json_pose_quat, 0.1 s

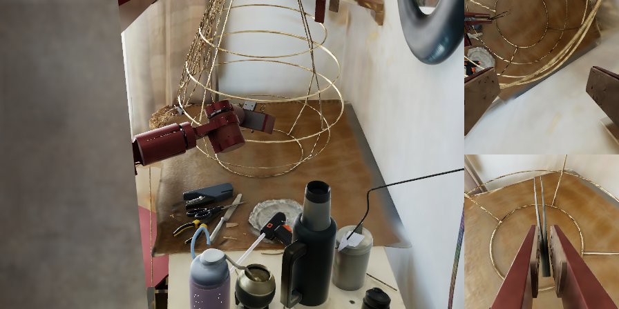R 286 205 146, -15 80 -59, 98 18 -1, 8. L 378 385 404, -1 -2 -100, -3 100 -2, 74. Camera 1057 -1087 1084, -45 69 -57, 84 54 0
{"right": {"position": [0.286, 0.205, 0.146], "rotation": [0.351, -0.573, -0.682, -0.288], "gripper": 0.008}, "left": {"position": [0.378, 0.385, 0.404], "rotation": [0.005, 0.017, -1.000, 0.009], "gripper": 0.074}}

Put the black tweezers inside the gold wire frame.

{"right": {"position": [0.283, 0.213, 0.135], "rotation": [0.344, -0.578, -0.686, -0.279], "gripper": 0.000}}
